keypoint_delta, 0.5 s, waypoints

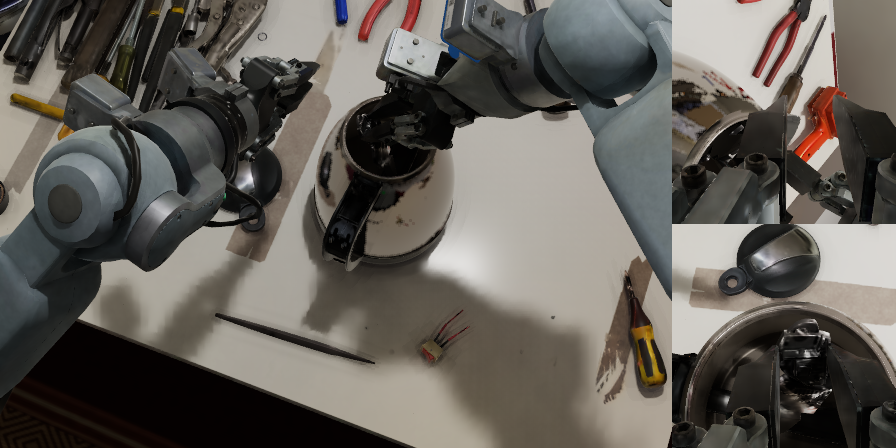R 35 933 464, -57 81 13, 22 -1 98, 22. L -26 866 481, 46 61 65, 35 -80 50, 20. Camera 1103, 0 93 36, 100 0 0

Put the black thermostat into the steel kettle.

R496530495505499520496500478 L500500500501497502499504498
